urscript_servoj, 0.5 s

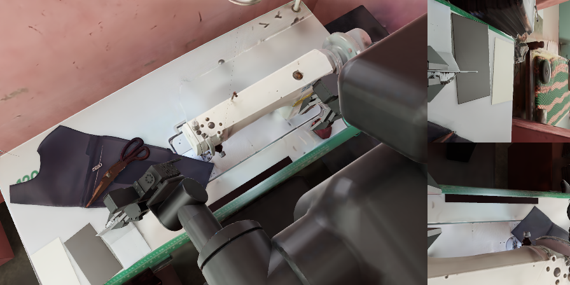R joints 8 -47 37 -159 44 70 86, 197 -109 232, 1 47 -88, 100 -2 0, 40. L joints 14 2 3 -93 36 -12 85, 262 449 57, -8 84 -54, 100 9 -1, 9. Camera 83 240 939, 25 -15 -96, -53 -85 0
servoj([0.1414, -0.8286, 0.6486, -2.7794, 0.7743, 1.2258, 1.5062]) # right
rq_move(160) # right
servoj([0.2443, 0.0318, 0.0517, -1.6151, 0.6336, -0.2026, 1.4903]) # left
rq_move(232) # left

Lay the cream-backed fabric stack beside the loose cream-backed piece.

servoj([0.1635, 0.0624, 0.0073, -1.4577, 0.6697, -0.2917, 1.4776]) # left
rq_move(255) # left
